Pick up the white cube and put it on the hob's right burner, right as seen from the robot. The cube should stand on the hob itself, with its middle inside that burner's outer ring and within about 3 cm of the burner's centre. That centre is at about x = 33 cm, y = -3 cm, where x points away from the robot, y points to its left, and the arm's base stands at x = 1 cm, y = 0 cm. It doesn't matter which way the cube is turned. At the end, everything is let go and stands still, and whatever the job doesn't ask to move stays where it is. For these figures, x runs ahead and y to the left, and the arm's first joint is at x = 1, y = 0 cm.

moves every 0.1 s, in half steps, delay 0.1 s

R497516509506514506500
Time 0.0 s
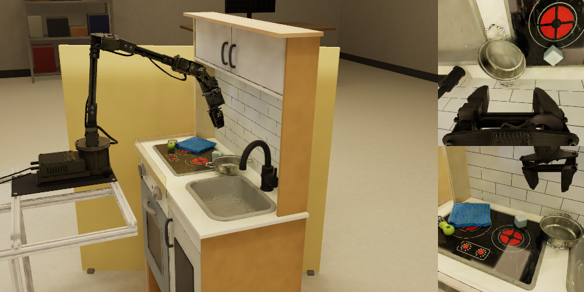C520 R504605581536592485482523596056

R489538517511526517500
R488546530513530521500
R486560534512530525500
R486560543513528524500
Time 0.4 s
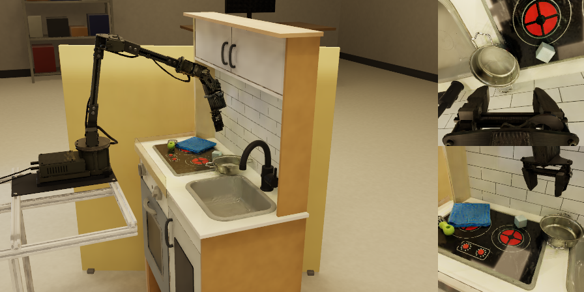C520 R504610585527596488503512599056

R486556540512524523500
R489540526506514517500
R490536521504514516500
R489534523507516515500
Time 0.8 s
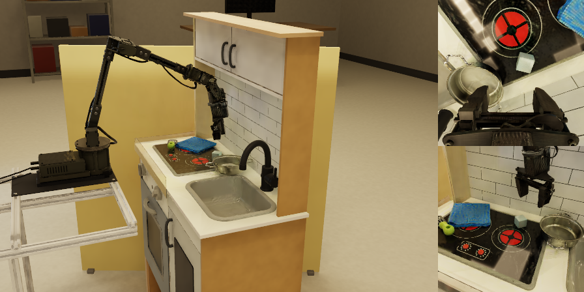C520 R504617590517598493518504598056

R488534521506514514500
R489530517504512513500
R489524511503504511500
R489522509503506511500
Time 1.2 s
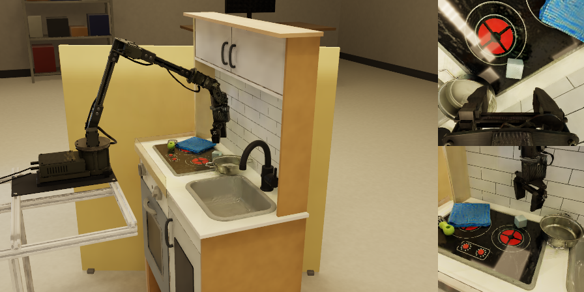C520 R503620593512599496526501597056

R489524509503510514500
R490526507503514514500
R489526506506514514500
R489524503504510513500
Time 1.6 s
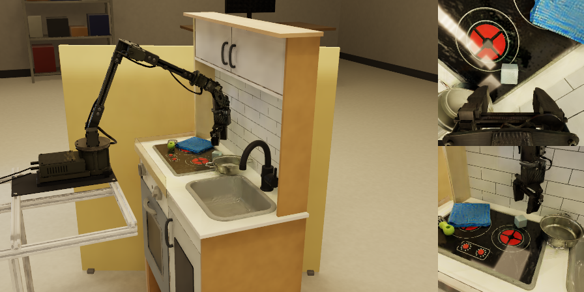C520 R503623595507600500533498594056

R490518502502506510500
R490514499500502508500
R491512497499502507500
R490512499499502507500
